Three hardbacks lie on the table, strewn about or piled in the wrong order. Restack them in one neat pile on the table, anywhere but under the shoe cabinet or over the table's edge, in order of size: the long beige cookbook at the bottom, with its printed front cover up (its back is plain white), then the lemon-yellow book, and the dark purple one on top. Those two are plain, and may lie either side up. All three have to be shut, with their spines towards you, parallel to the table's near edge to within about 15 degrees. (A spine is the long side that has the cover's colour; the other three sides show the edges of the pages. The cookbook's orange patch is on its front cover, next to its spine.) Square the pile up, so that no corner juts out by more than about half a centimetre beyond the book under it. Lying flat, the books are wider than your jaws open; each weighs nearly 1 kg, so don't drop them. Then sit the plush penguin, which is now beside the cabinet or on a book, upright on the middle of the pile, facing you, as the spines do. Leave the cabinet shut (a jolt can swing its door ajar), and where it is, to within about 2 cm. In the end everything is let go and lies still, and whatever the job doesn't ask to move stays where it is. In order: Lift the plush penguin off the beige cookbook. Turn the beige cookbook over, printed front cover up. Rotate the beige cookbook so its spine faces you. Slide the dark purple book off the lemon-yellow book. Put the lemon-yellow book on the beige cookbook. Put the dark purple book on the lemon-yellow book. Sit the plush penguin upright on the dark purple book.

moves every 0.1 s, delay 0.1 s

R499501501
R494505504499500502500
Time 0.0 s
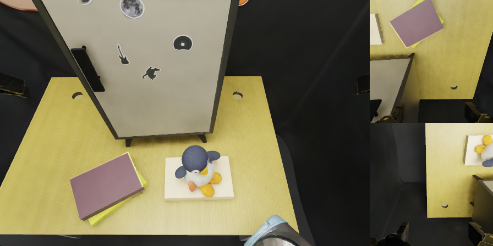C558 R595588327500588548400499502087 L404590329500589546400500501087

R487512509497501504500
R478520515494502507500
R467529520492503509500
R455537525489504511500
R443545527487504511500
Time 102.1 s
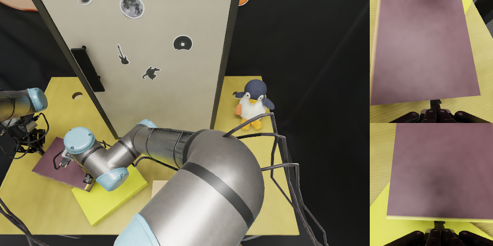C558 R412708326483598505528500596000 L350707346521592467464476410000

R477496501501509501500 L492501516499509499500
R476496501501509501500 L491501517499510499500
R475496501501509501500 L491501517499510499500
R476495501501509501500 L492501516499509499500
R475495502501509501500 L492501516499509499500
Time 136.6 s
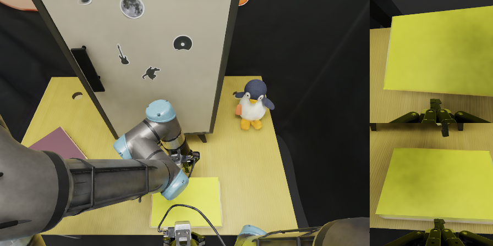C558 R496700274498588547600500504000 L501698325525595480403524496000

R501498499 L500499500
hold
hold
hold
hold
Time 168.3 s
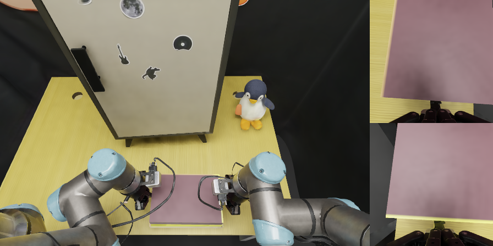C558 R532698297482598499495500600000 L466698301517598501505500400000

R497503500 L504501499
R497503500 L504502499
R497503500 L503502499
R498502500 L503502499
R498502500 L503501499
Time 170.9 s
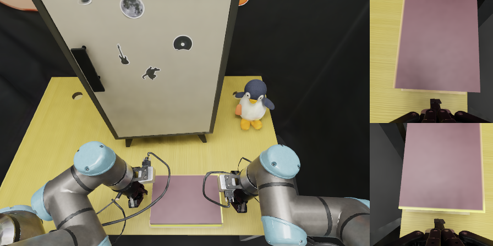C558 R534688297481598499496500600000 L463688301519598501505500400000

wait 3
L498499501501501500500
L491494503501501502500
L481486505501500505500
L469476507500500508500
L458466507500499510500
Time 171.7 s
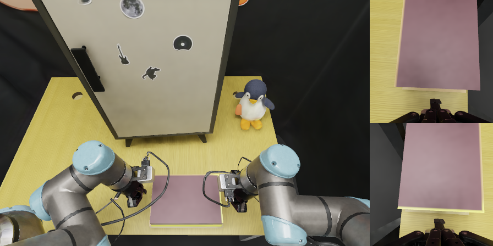C558 R534688297481598499496500600000 L462687301518598501505500400000

L448458505500500512500
L442454501499500512500
L440454497499500512500
L444458493499500511500
L455467493499500508500
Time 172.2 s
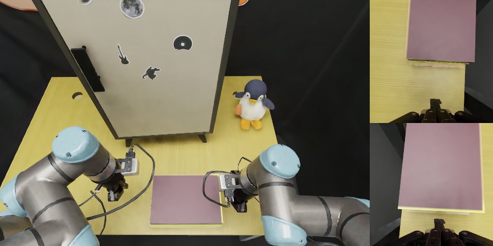C558 R534688297481598499496500600000 L449676303507600501505500400000

L469477494499500506500
L481486496500500503500
L489493498
L494496499
L497498500
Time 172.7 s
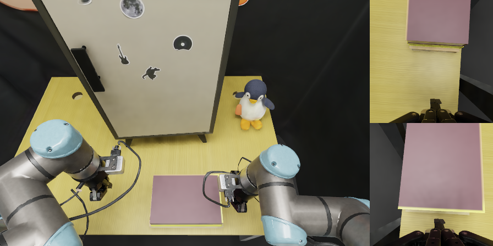C558 R534688297481598499496500600000 L438668301500600500505500400000

L498499500
hold
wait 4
R500499503
R502495513500499500500
R506489528501498499500
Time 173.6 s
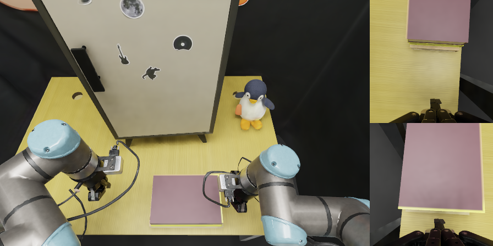C558 R534688297481598499496500600000 L437668301500600500505500400000

R510482547501497498500
R516476566501496497500
R521470584501495496500
R526466600501494496500
R530464613502493495500
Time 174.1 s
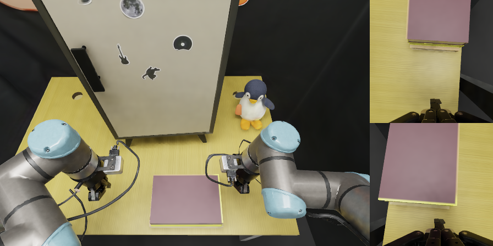C558 R537683310483598500493499600000 L438668301500600500505500400000

R535463623502492494500
R528472597501494496500
R532473601501493495500
R535474605501493495500
R541473615501492495500
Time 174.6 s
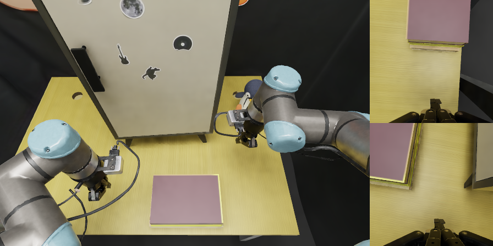C558 R545673342488599500486498599000 L438668301500600500505500400000

R546474622501492494500
R537481594500494495500
R538484592500494495500
R539487589500493495500
R541489590500493495500
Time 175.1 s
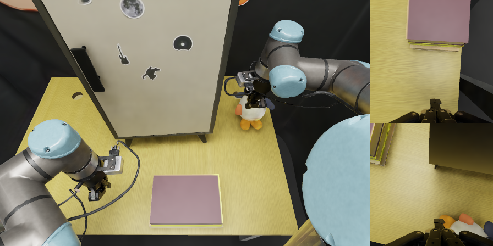C558 R558665376494600500478498597000 L438668301500600500505500400000

R542491589500493495500
R540494581500494496500
R536496570500494496500
R530498556500495497500
R523499540500496498500
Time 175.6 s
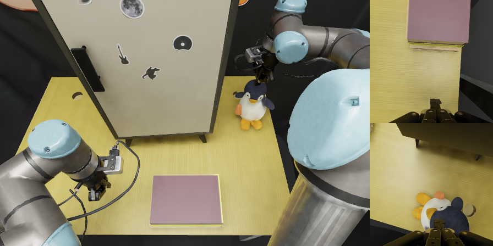C558 R570662402498600500471499596000 L438668301500600500505500400000

R515500525
R509501514
R505501507
R503501503
R501501501
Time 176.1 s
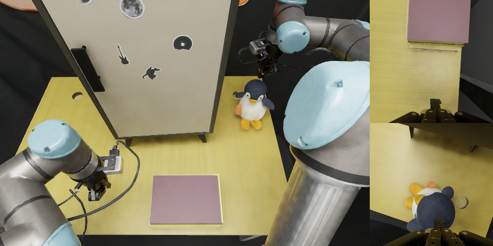C558 R574662410500600500468500595000 L438668301500600500505500400000

hold
hold
hold
hold
R499503499500501500540 L500500500500500500540
R499506499500501500540 L500500500500500500540
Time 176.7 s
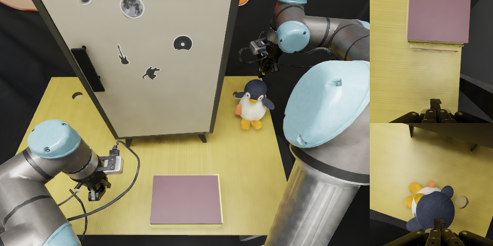C558 R575662410500600500468500595000 L438668301500600500505500400000

R500511500500501500540 L500500500500500500540
R500516501500500500540 L500500500500500500540
R500521501500500500540 L500500500500500500540
R500523501500500500540 L500500500500500500540
R500524500500500500540 L500500500500500500540
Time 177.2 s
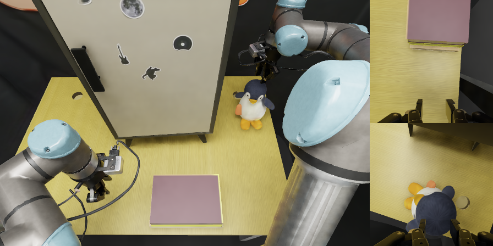C558 R575665410500600500469500595040 L438668301500600500505500400039

R500523500500500500540 L500500500500500500540
R500522500500500500540 L500500500500500500540
R500520500500500500532 L500500500500500500534
R500518501500500500516 L500500500500500500519
R500517501500500500508 L500500500500500500509
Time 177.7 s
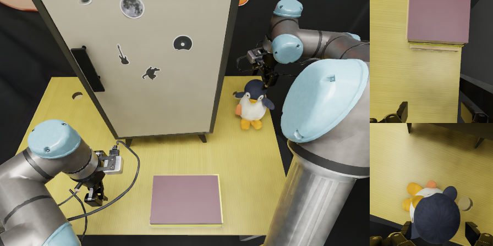C558 R575671410500600500469500595080 L438668301500600500505500400079

R500515501500500500506 L500500500500500500507
R500514500
R500513500
R500512500
R500511500
